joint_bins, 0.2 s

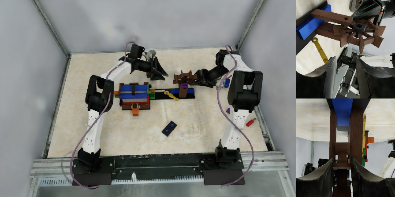R joints -5 120 94 -67 -38 84, 404 -214 108, 2 62 -78, -100 2 -1, 28. L joints -25 135 112 -23 58 -50, 426 -61 145, -2 -92 -38, 2 -38 92, 32. Camera -194 7 963, 51 2 -86, -2 -100 -4

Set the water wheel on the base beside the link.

128 128 128 128 128 128 0 128 128 128 128 128 128 89
